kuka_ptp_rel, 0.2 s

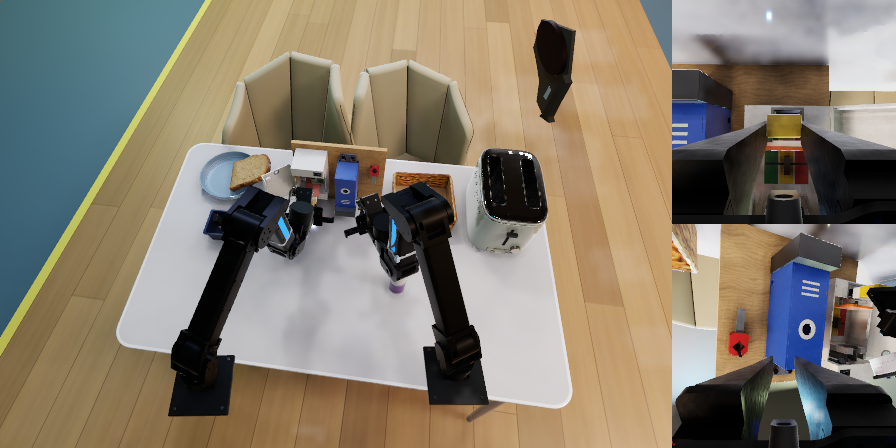R joints 24 130 38 79 6 -2, 442 -117 180, 93 23 -30, -27 96 -8, 19. L joints -26 152 73 51 -13 -10, 517 46 92, 86 -18 -48, 19 98 -1, 26. Camera -191 -28 1101, 54 0 -84, -4 -100 -3

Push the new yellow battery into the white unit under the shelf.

R: GRIP(19.6)
L: PTP_REL {A1 -0.02, A2 0.05, A3 0.17, A4 -0.11, A5 -0.01, A6 -0.01}
L: GRIP(0.0)
